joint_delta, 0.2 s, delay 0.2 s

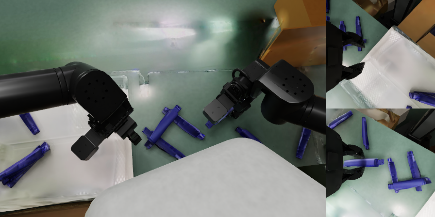R joints -42 -56 68 -116 31 25 81, 366 -220 62, 1 0 -100, 85 53 1, 34. L joints 89 146 64 -103 -54 -54 -41, 329 113 68, 0 -1 -100, 76 65 0, 58. Camera 144 21 869, 30 -4 -95, -13 -99 0

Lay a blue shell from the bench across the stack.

R504523521463531532524466 L474386488425403453567501
